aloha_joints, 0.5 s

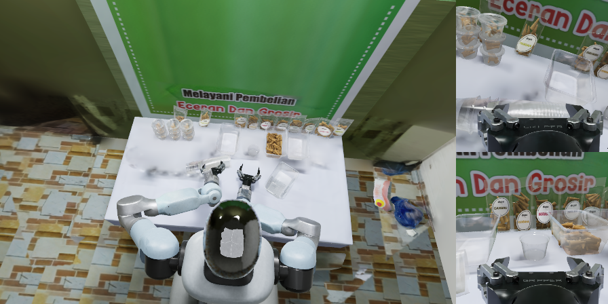R joints -28 69 -53 75 51 21 68, 584 -92 63, 96 -15 -25, -15 -99 0, 92. L joints 18 -53 49 -104 -84 -12 -69, 552 124 127, 81 8 -58, 24 -95 19, 91. Camera -90 11 1477, 47 2 -88, 8 -100 2
[0.314, -0.920, 0.850, -1.807, -1.473, -0.214, -1.208, 0.88, -0.487, 1.212, -0.917, 1.310, 0.890, 0.369, 1.183, 0.89]

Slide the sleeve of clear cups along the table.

[0.331, -0.996, 0.627, -1.778, -1.720, -0.243, -1.350, 0.94, -0.487, 1.212, -0.916, 1.310, 0.890, 0.369, 1.183, 0.89]
